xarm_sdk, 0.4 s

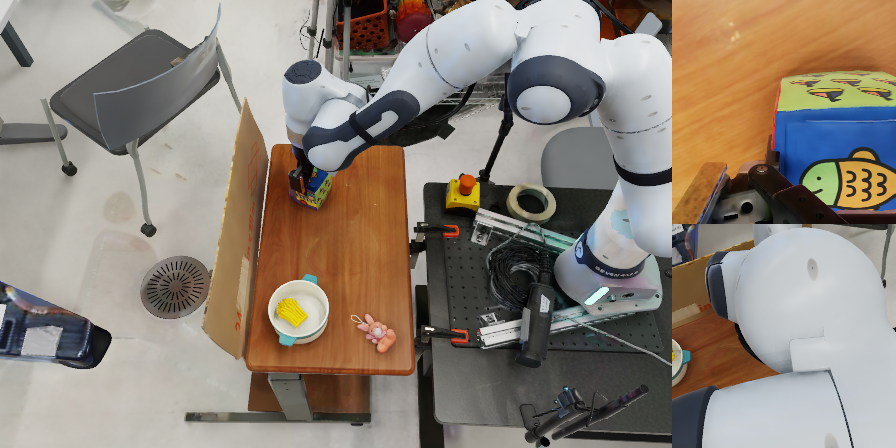R 631 -178 57, 0 -1 -100, 40 91 -1, 72. Camera 501 565 1081, 5 -52 -85, -100 -9 -1
arm.set_servo_cartesian([630.6, -178.0, 57.3, -179.7, 0.1, 156.2])
arm.set_gripper_position(695)

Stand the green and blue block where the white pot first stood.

arm.set_servo_cartesian([581.6, -82.3, 89.0, -179.6, 0.0, 155.3])
arm.set_gripper_position(307)
